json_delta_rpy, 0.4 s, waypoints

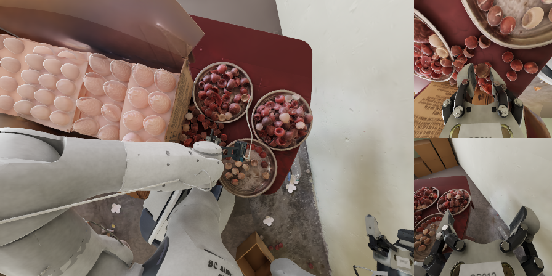R 456 -350 297, 92 25 -29, 25 -97 -2, 126. L 358 150 78, 16 -6 -98, -90 -42 -12, 30. Camera 389 200 704, -3 -2 -100, 53 -85 0

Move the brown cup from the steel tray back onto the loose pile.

{"left": {"position": {"x": 11.9, "y": 46.4, "z": -3.3}, "rotation": {"roll": -0.9, "pitch": 0.3, "yaw": 10.1}, "grip": 0.19}}
